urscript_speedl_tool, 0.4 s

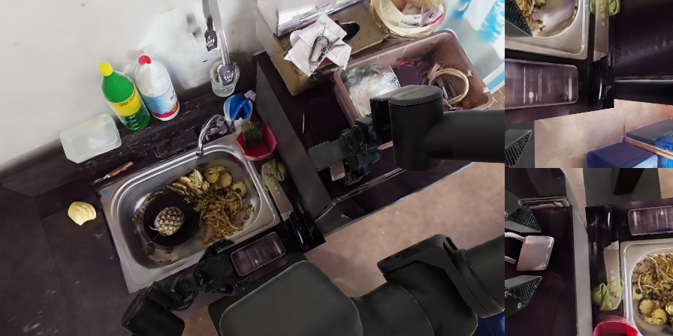R 223 824 254, -5 100 -2, -38 0 93, 53. L -26 1042 38, 63 71 32, 45 0 -89, 102. Camera 1134, 0 96 30, 100 0 0

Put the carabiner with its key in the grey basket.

speedl(in_tool([0.009, 0.012, -0.155, -0.01, 0.00, 0.00]), a=5) # right
rq_move(120) # right
speedl(in_tool([0.000, 0.000, 0.000, 0.00, 0.00, 0.00]), a=5) # left
rq_move(0) # left
